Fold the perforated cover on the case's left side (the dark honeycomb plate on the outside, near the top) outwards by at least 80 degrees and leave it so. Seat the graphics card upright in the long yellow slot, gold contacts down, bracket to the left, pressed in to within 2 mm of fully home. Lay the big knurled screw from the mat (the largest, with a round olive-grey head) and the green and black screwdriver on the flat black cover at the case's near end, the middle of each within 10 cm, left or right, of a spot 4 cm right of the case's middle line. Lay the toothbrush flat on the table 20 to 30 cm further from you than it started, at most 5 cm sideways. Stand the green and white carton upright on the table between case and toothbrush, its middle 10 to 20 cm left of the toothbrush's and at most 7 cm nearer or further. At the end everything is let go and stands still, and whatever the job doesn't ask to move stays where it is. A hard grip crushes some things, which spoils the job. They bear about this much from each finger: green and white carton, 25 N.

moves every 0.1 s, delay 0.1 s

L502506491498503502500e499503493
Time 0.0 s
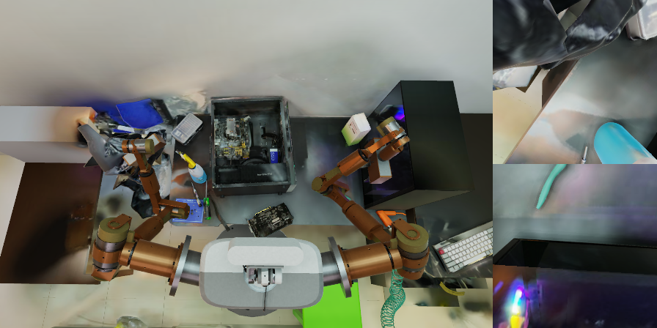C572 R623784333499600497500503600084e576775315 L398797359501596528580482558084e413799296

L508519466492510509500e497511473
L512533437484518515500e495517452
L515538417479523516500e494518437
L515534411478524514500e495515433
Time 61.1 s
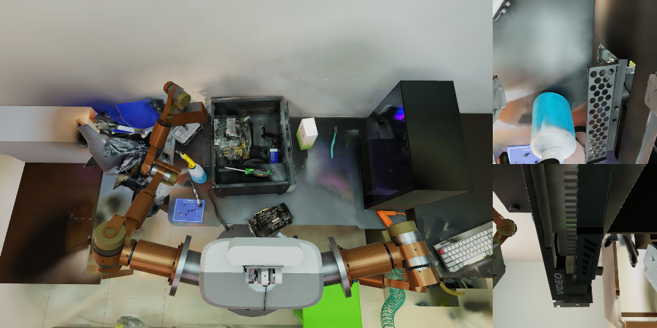C572 R536839273424501565501600500065e662792224 L443790385514599493599486505064e405772332

R493499504e491499483
R491500506
R493499504
R494499505500500500495
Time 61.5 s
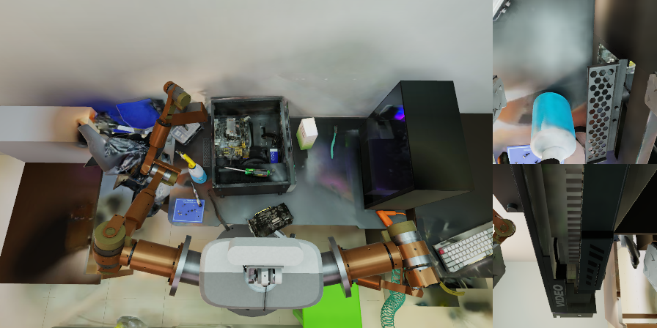C572 R532839275424501565501600500065e659793220 L443790385514599493599486505064e405772332

R493500506500500500495e490500488
R493500506e490500486
R497500504
R497500503
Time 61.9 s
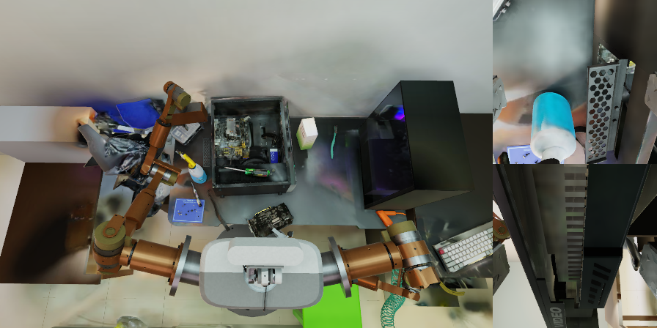C572 R530838278424500565501600500061e656793218 L443790385514599493599486505064e405772332

R495500504
R495500504e493501494
R496500504e493500492
R497500503
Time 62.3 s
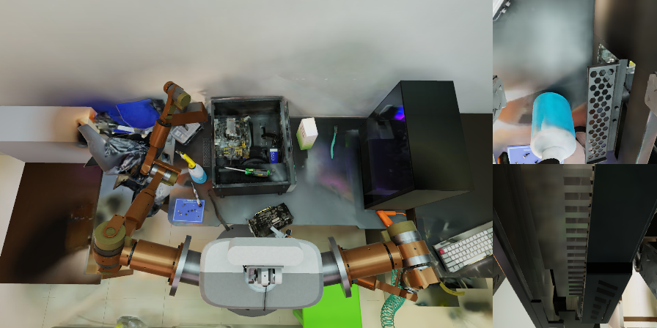C572 R528838280424500565501600500061e654794217 L443790385514599493599486505064e405772332

R498499501500500500460
R500500500500500500460
R500500500500500500460
R500500500500500500465
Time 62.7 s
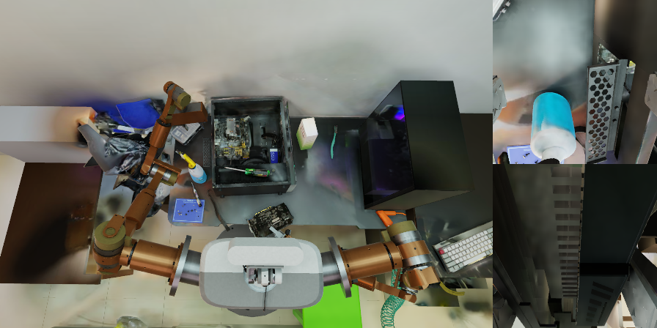C572 R527839280424501565501600500036e653794216 L443790385514599493599486505064e405772332

R500500501500501501465
R500500500500500500465
R500495500
R500490500
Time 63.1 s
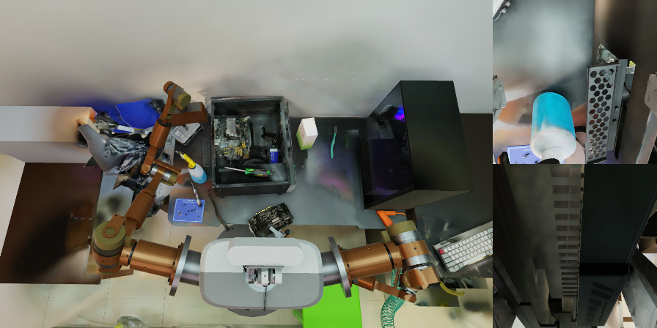C572 R527839280424501565501600500036e653794216 L443790385514599493599486505064e405772332

R500488500
R500487500
R500493500
R500498500
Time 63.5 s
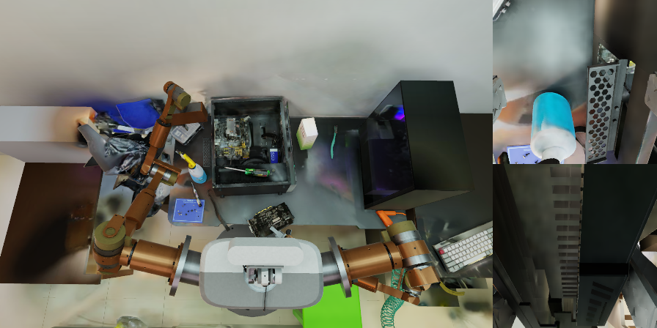C572 R528835279424502565501600499036e655793214 L443790385514599493599486505064e405772332

hold
hold
R495495501501499501490e498502501
R481485501503496501490e494505506
R465472501505492502490e489510512
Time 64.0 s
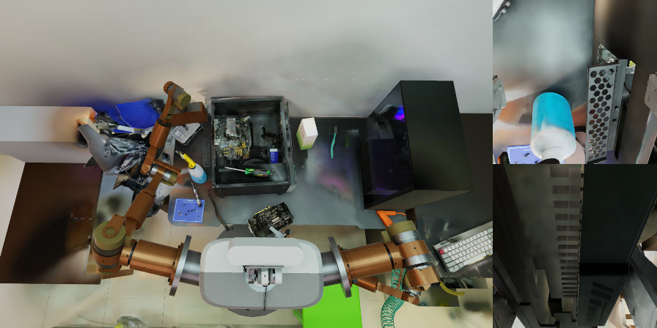C572 R526833279423501564501600500036e654793215 L443790385514599493599486505064e405772332

R453459501508489502490e485513518
R446449501511487501490e481516524
R445442501513487500490e478517529
R449438503516489498490e475517532
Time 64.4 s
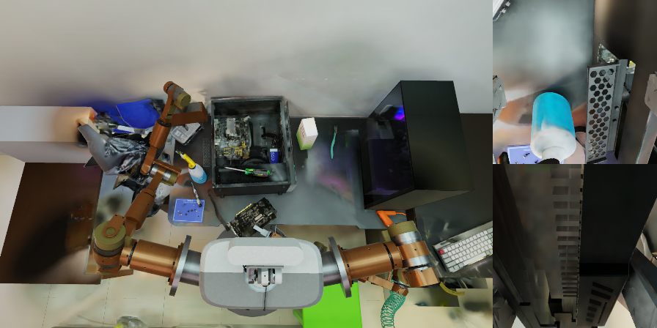C572 R508819280414494551499600510036e649798222 L443790385514599493599486505064e405772332

R455435506517492497490e473516534
R463433510518496496490e472514535
R472432514518500497490e471512535
R482433517516503499490e472509534
